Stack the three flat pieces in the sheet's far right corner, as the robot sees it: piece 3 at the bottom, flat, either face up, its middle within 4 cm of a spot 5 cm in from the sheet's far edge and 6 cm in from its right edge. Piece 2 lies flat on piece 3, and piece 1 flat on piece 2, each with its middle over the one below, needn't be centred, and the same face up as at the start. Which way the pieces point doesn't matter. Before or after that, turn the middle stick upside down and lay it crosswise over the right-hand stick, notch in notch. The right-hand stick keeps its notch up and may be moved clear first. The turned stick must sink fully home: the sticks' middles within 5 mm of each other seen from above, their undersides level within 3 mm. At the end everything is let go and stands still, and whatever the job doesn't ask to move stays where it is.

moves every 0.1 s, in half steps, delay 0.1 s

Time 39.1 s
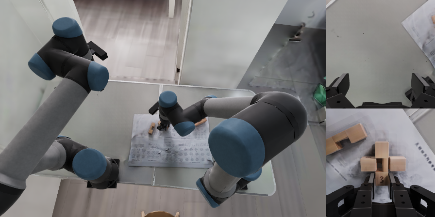C562 R502749352499600500566501575018 L424677373499600500574501433085

R500500500500500500514
R500484500500500500514
R500468500500500500514
R502428500500500500540
R502392501502500500540
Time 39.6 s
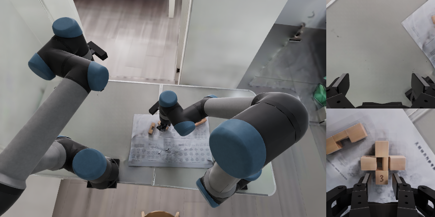C562 R502748352499600499566501575031 L424677373499600500574501433085

R515356505502500500540
R528330508502500500540
R552320511502500500539
R569316515500500500525
R577330515500500500514
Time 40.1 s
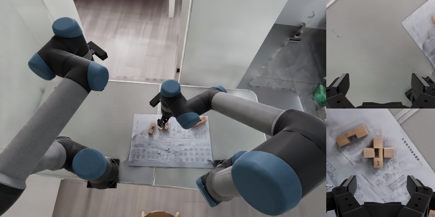C562 R505728353500600499566501575072 L424677373499600500574501433085

R577344515500500500513
R566374511
R553400508
R534434504
R521458503
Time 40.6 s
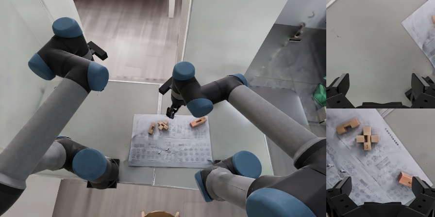C562 R515707355500600499566501575085 L424677373499600500574501433085

R511476502
R504484501
R502490501
R500492502
R500494500
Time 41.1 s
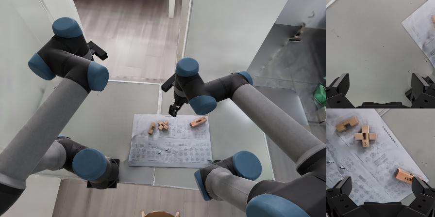C562 R517703355500600499566501575085 L424677373499600500574501433085

R500496500
hold
hold
hold
hold
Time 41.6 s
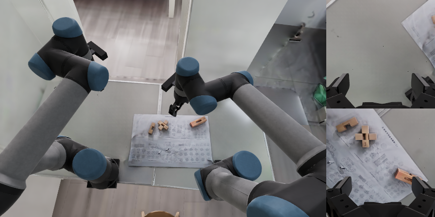C562 R517702355499600499566501575085 L424677373499600500574501433085

hold
hold
hold
hold
hold
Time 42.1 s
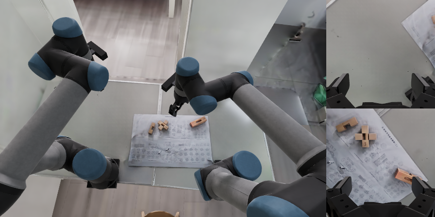C562 R517702355499600499566501575085 L424677373499600500574501433085

hold
hold
hold
hold
hold
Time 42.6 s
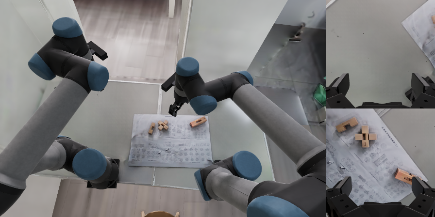C562 R517702355499600499566501575085 L424677373499600500574501433085

done
